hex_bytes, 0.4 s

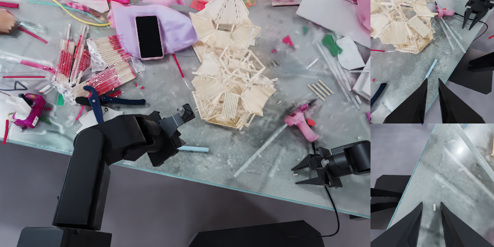R 350 686 174, -63 77 -7, -12 -1 99, 35. L 14 562 225, 58 77 28, 44 0 -90, 21. Camera 699, 5 90 43, 100 -5 0

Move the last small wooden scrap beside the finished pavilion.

8137FF7E17E48057E9FFF800800800800800800C72
